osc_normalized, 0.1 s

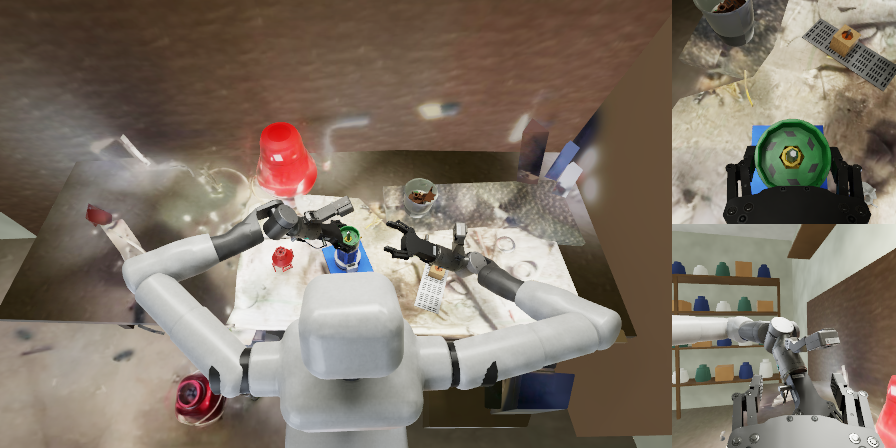R 329 -121 318, 17 89 42, 98 -18 0, 68. L 405 -17 183, 21 -68 -70, -96 -29 -1, 72. Camera -124 25 1135, 52 -1 -86, -3 -100 -1

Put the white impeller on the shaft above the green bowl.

[0.000, 0.000, 0.000, 0.000, 0.000, 0.000, -0.88, 0.000, 0.002, 0.072, 0.000, 0.000, 0.000, -1.00]
